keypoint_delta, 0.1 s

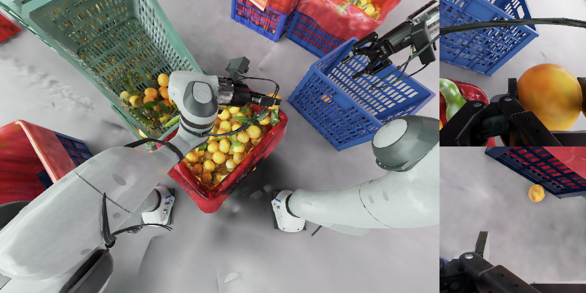R 501 469 454, -57 82 -12, -79 -49 36, 87. L 179 435 298, 95 31 6, 26 -67 -70, 52. Camera 915, -2 96 29, 100 2 0

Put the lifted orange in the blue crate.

R477499482483496491488482504 L500500500489527528510473472
